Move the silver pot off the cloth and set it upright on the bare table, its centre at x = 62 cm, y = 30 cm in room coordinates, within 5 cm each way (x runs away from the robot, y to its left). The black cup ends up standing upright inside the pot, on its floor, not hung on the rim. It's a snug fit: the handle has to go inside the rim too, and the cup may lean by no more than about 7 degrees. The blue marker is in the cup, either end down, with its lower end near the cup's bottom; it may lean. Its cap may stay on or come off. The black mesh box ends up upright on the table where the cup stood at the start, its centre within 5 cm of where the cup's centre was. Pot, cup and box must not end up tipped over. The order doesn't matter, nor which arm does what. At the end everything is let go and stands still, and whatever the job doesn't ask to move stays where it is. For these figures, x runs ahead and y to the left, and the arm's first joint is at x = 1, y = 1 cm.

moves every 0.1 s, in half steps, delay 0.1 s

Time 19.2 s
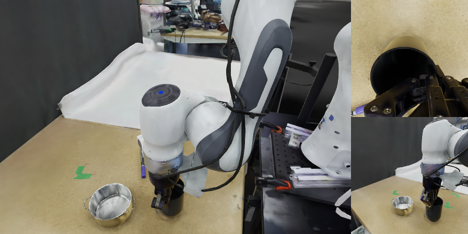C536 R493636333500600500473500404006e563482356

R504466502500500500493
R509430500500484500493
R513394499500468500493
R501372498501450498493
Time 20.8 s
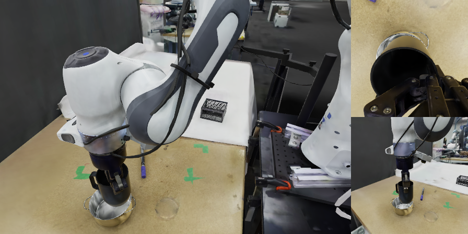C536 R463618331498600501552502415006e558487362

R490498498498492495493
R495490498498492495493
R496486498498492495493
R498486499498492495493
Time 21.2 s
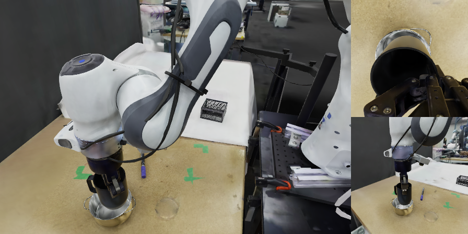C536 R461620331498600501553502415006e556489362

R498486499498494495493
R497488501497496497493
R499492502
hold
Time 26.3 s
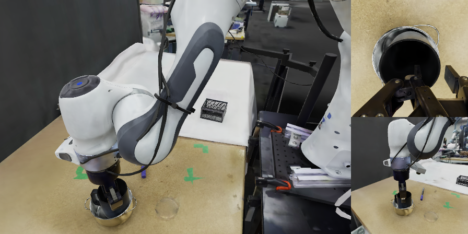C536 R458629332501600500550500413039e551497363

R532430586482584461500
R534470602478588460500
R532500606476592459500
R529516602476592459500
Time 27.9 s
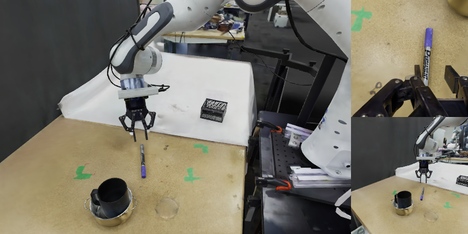C536 R468636398514581442403499475039e550512399

R487542494486512496500
R482524486489506500500
R481502483488504501500
R481488483490504502500
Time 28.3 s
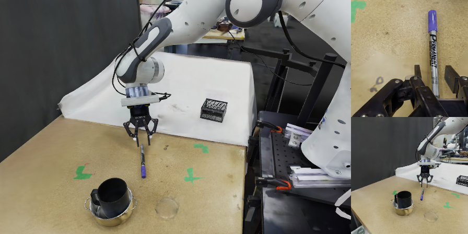C536 R469645400513579440402502481039e548520402

R484480482490504502500
R488478482490502502500
R491478481490502502500
R492478479488502501500
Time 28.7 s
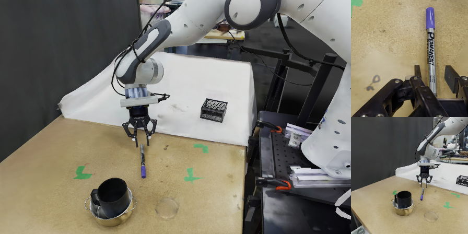C536 R467646401512579440402501482039e548522403

R495480482491502500500
R499486488493500501500
R501490494
R503494497
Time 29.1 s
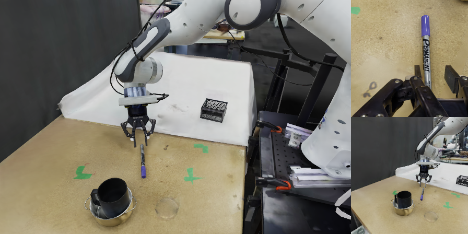C536 R466645398511577437402500483039e548522402

R503496499
R502496501
R501498503
R503498503
R503498503
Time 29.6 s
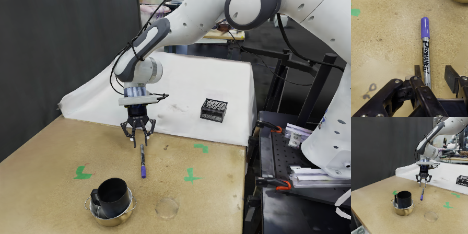C536 R466644398511576437402500483039e548522403

hold
hold
hold
hold
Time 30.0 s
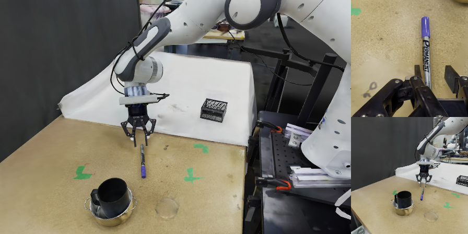C536 R466644398511576436402500482039e548522403

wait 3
R501518503
R499538506
R499552508
R495566511
R492564514
R487556514
R485542513
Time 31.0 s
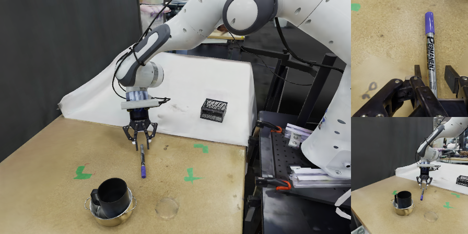C536 R468649398512575435402500482039e548526403

R485530513
R485522513
R486520511
R489520510504500500460
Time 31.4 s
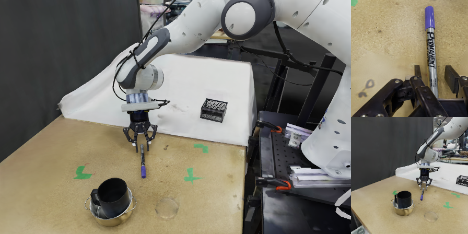C536 R467651399512575435402500482039e547528404

R492522509504500500460
R494522508504500500463
R495518507503500499473
R498512505503500499483
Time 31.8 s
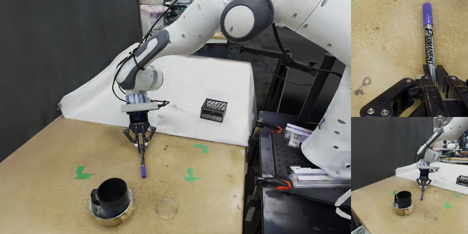C536 R466653399511575435402499483016e547530404

R498512504504500500486
R500492504504500500486
R500474504504500500486
R501434503517500501490
R502396501531500503490
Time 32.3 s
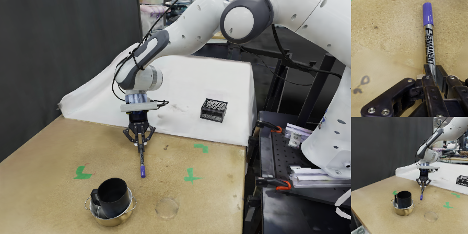C536 R465652400511576436402499482014e547529403

R510350493549502504490
R523318482562502503490
R540300469570504505490
R554296462572504505490
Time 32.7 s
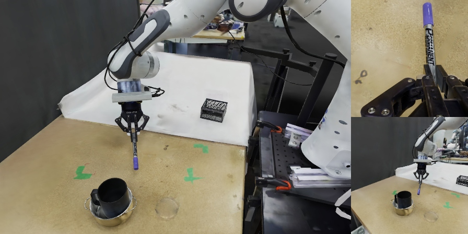C536 R460640401507586449402497482014e548516398

R561306450571506507490
R561318441568508508490
R550344417568508510490
R537364396567508512490
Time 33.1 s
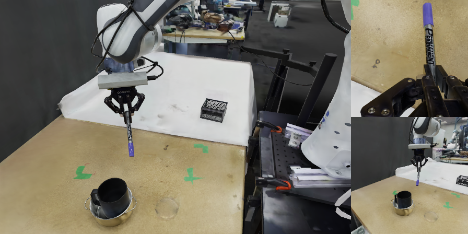C536 R459609394503599487402501480014e559487377

R521398374569508513490
R509422360568506515490
R499446353569506517490
R496460354568506515490
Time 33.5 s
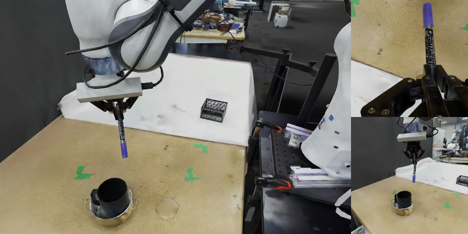C536 R458592374497597523402501481014e568478360

R491470365566508514490
R480478376562508512490
R473502412548506510490
R472526444534506508490
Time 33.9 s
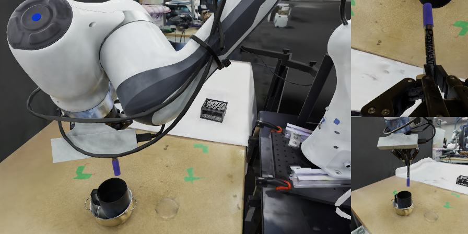C536 R458588350491585553402501482014e568481345

R477534483520506504490
R483530508512506503490
R491514516506506501490
R498498514
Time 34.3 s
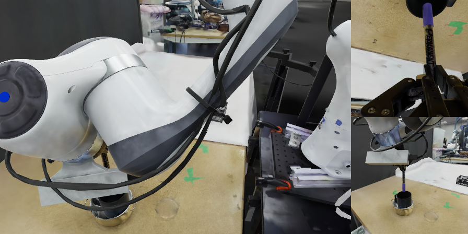C536 R454593344490579561402501483014e564489338

R503492508
R507490505
R508492506
R511494505
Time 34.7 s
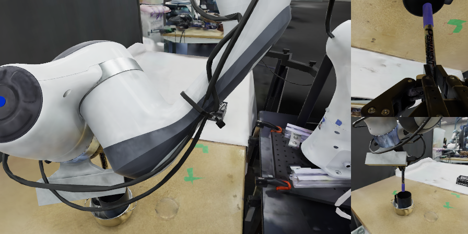C536 R453593345490578562401500483014e563490337

R509496504
R507496503
R506496501
R504496500
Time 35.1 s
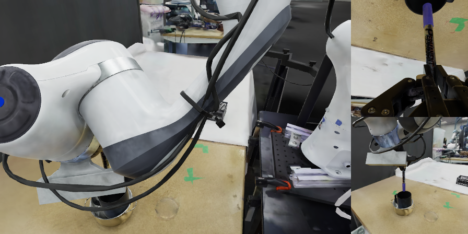C536 R454593345491578562401501485014e563490337

R504496500
R504496500
R504496500
R504498500
R504500500
R504502500
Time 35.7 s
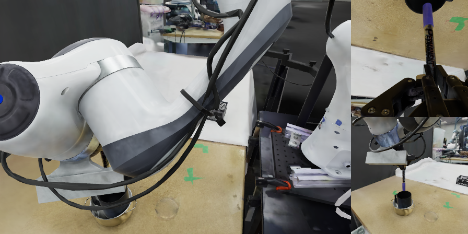C536 R454592345491578562401500485014e563490338

R504502500
R504502500
R504502500
hold
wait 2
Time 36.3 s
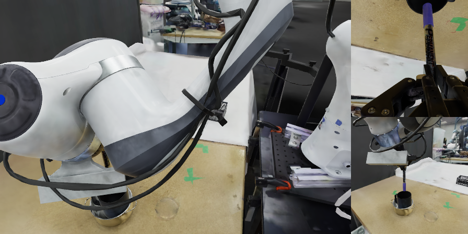C536 R455593345491578562401501485014e563489338

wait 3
R496522500
R496542500
R495578498
R490610493
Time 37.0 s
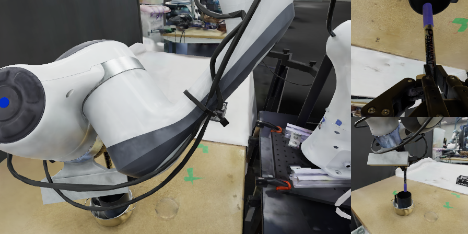C536 R456594345492578562401501485014e563490337

R486632492
R484640493
R481620494
R476594494
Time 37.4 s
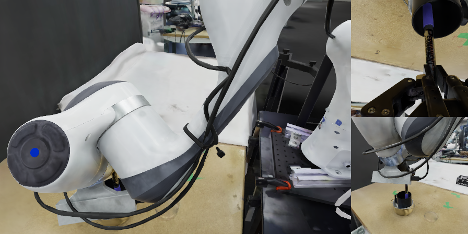C536 R458611344492578562401502485014e560495335

R472564494
R470544493
R470528493
R471520496
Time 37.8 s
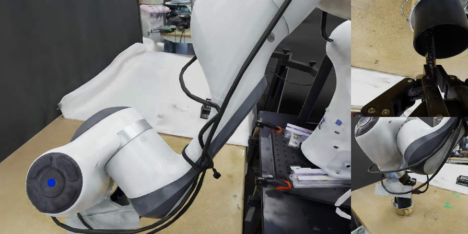C536 R458620344493578563401502485014e557500334

R471516496498498504526
R473516497498498504526
R475516498498498504525
R475516498500498504516
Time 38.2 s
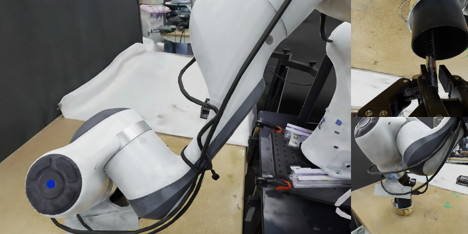C536 R458620344492578562401502485023e557501334

R479516497501498503507
R486512498
R492508499
R496502498
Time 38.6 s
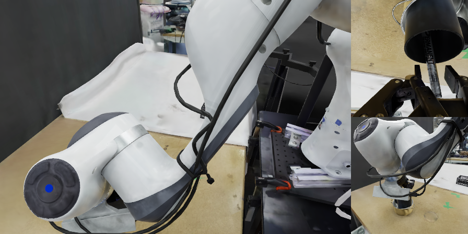C536 R455622344491578562401501484039e555503333

hold
R502494501
R502494501
R504496502
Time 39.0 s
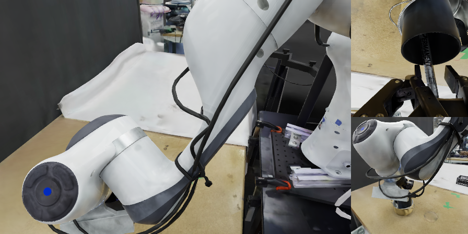C536 R454623343490578562401500484039e555504333

R504496502
R505496502
R505496502
R505496502
R505496502
R505496502
R505496502
R505496502
R505496502
R505498502
R504498502
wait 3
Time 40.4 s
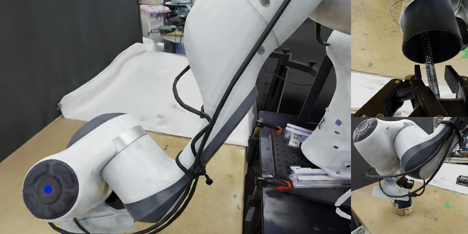C536 R454622344490578562401500484039e555504333

hold
R501482494
R502462490
R506420487498504499500
R510384487496506498500
R544388524492510499500
R579408559488514497500
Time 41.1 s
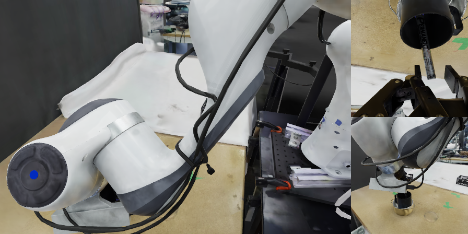C536 R454612343490577563401498487039e558498335

R614458598486516496500
R634496622484518497500
R639524627480520500500
R641534627481520503500
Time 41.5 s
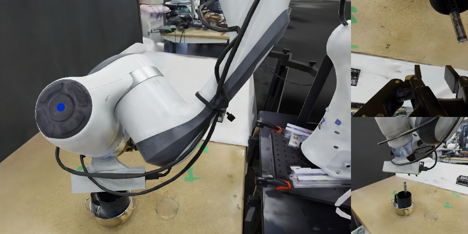C536 R466604357496580560400500494039e566485342

R636532623483518504500
R632526621482518505500
R629522620482518507500
R624520620482518507500
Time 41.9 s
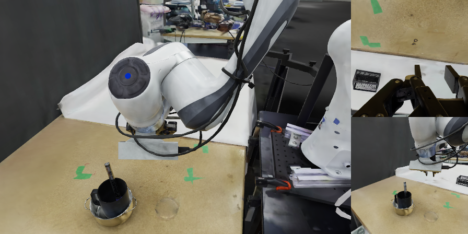C536 R486609378503583555400501504039e573476351

R622518621483518508500
R618518620483520508500
R616518619483520508500
R613518620485520509500
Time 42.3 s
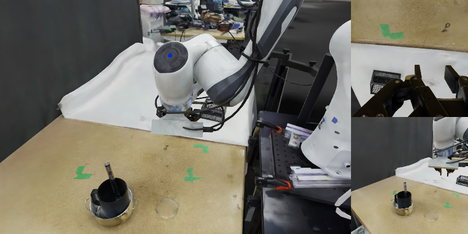C536 R506614397508587549401501514039e580470361

R610518623485520509500
R607518624485520509500
R605518625485520509500
R603518628485518509500
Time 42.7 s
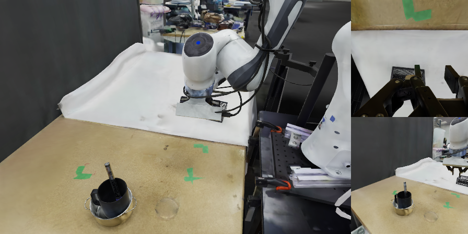C536 R525618416511590542403501524039e584467370

R601520632486518507500
R600522636488516508500
R592530634491512505500
R585542634494508504500
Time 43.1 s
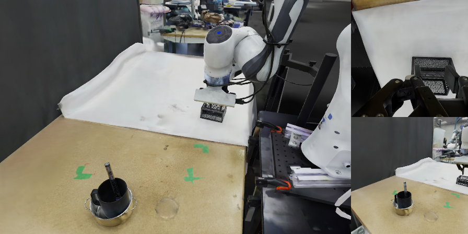C536 R543622433513593534406501534039e586467378

R565548616
R545550601
R523542578
R506532566504496500500
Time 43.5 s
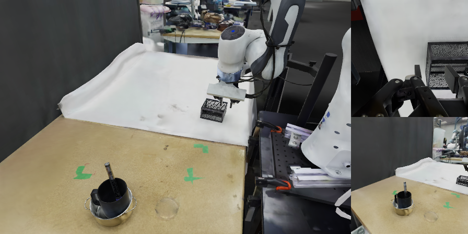C536 R555627444513595529408501539039e583469384

R493518556507496499500
R488508552506496501500
R485502548506496501500
R485498544506496501500
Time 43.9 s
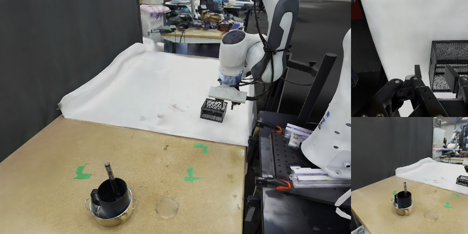C536 R557631447514595529408501538039e578473386

R487498545506496501500
R488498543506496501500
R490500537
R493502525
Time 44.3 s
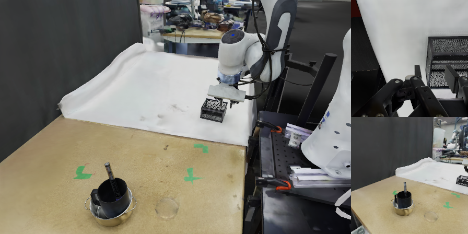C536 R556630450513594531407500538039e577473386

R495502511
hold
hold
R500498496
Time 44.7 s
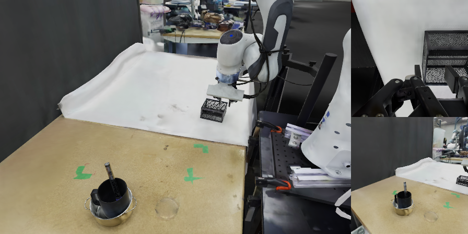C536 R556631453513594532407500537039e575475387

R500498496
R500498496
R500498496
R500498496
R502498496
R502498496
R503498497
R503498497
R502498496
R502498496
R502498496
R499498497
R499496497
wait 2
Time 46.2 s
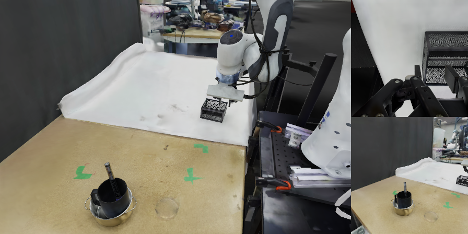C536 R555631453513594532407500536039e575475387

hold
hold
hold
hold
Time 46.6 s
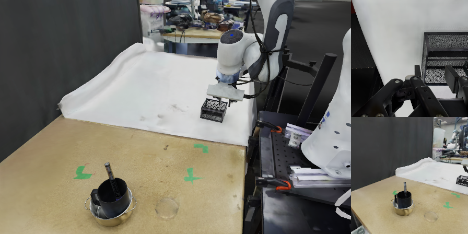C536 R555630452512594532407500536039e575474387

R507514514
R510526526
R512550532
R509570534
R505582533
R502586531
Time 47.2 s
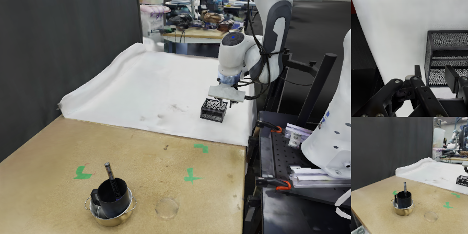C536 R557633454512594531407500537039e573476388

R497576527
R494564524
R490548518
R488536512
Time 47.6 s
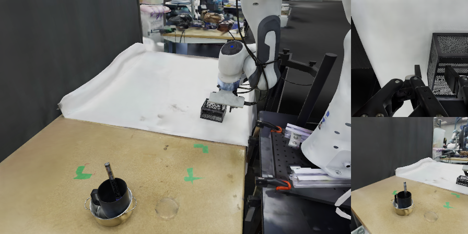C536 R559641457513594532407501536039e564485390

R489526510
R489522506
R489520506498502504460
R491522505498502504460
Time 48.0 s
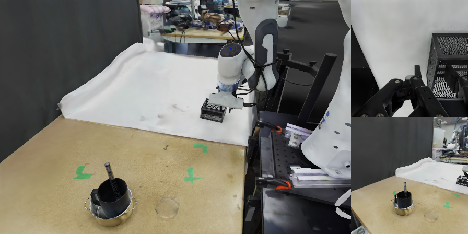C536 R558643457513594532406501535037e562487390

R493520506499502502464
R498516505499500502474
R498510504500500500483
R497504501500500500493
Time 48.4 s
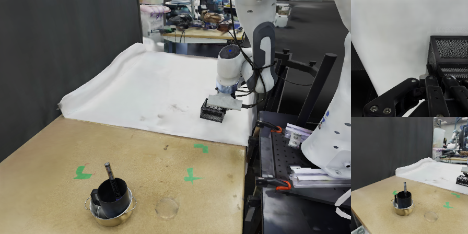C536 R558645458513594532407500536006e561489392

R498486499
R498470499
R500456500
R500442500
R503444499
